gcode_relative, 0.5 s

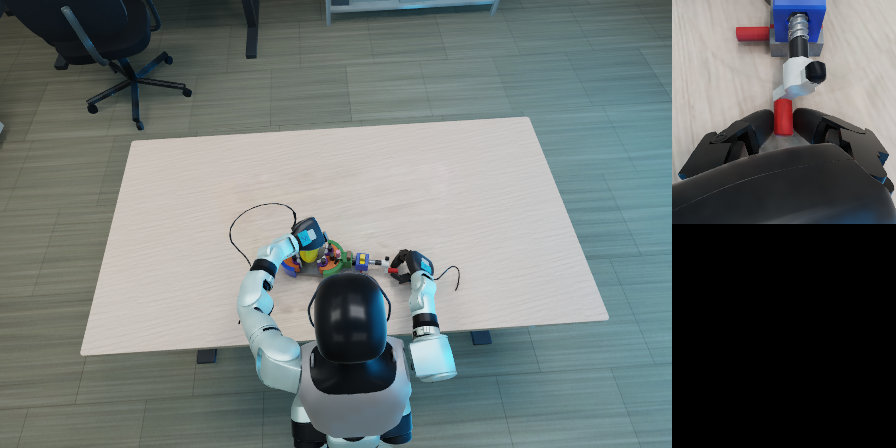R 301 -144 25, 10 63 -77, 99 -16 -1, 13, tips -10 72 124, -9 93 122, -47 42 56. L 398 104 76, 42 10 -90, 17 -98 -3, 13, tips 9 69 125, 9 88 127, 46 40 54. Camera -112 27 1105, 47 -1 -88, -5 -100 -2

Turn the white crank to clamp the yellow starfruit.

T1 G91 G1 X0.0 Y0.0 Z0.0 A0.0 B0.0 C0.0 S0.0
T2 G91 G1 X-10.9 Y-2.9 Z1.5 A0.0 B0.0 C0.0 S1.4
T2 M100 (thumb) -0.2 1.0 -0.3
T2 M100 (index) -0.3 -1.0 -0.4
